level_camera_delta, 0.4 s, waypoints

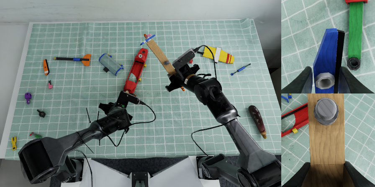R 134 683 346, -31 73 61, 79 -16 59, 30. L -115 813 234, -23 89 39, 89 36 -30, 25. Camera 928, 0 93 36, 100 0 0

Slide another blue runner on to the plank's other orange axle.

R460510500476522523487 L480484502526529515488
